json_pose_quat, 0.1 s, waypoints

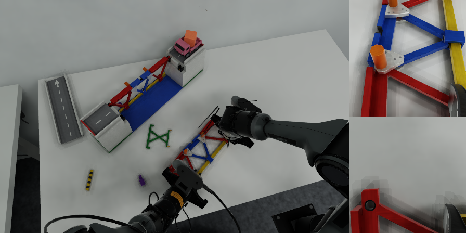R 320 -198 18, 17 -26 -95, -83 -56 0, 17. L 221 -44 26, 45 -65 -61, -82 -57 1, 10. Camera 98 54 740, 41 -11 -90, -26 -97 0
{"right": {"position": [0.320, -0.198, 0.018], "rotation": [0.076, 0.872, -0.463, 0.140], "gripper": 0.017}, "left": {"position": [0.221, -0.044, 0.026], "rotation": [0.206, 0.797, -0.413, 0.390], "gripper": 0.010}}

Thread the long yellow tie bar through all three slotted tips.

{"right": {"position": [0.321, -0.198, 0.017], "rotation": [0.075, 0.875, -0.460, 0.132], "gripper": 0.003}, "left": {"rotation": [0.205, 0.800, -0.413, 0.383], "gripper": 0.009}}
